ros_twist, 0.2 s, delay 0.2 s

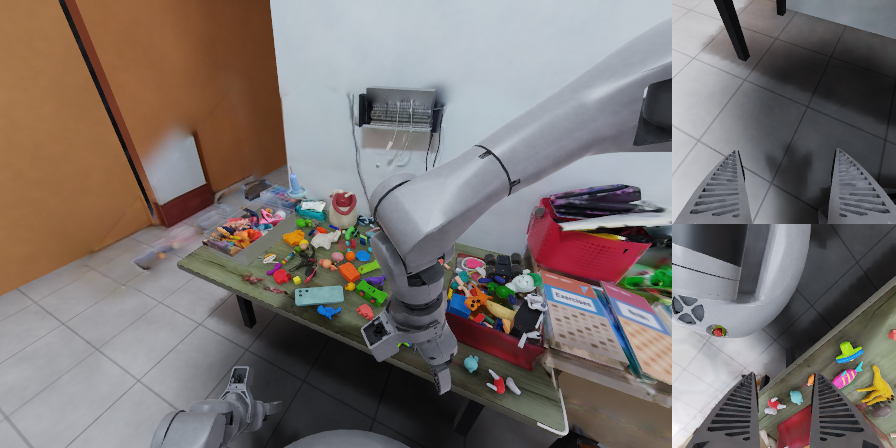R 337 -158 142, 9 -28 -96, 95 31 0, 75. L 403 249 -169, 48 0 -88, 0 -100 0, 119. Base. Camera 40 24 670, 84 0 -54, 0 -100 0

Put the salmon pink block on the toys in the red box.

right_twist: {linear: {x: 0.000, y: 0.000, z: 0.000}, angular: {x: 0.00, y: 0.00, z: 0.00}}
right_gripper: {position: 0.075}
left_twist: {linear: {x: 0.000, y: 0.000, z: 0.000}, angular: {x: 0.00, y: 0.00, z: 0.00}}
left_gripper: {position: 0.119}
cmd_vel: {linear: {x: 0.047, y: -0.017}, angular: {z: 0.07}}
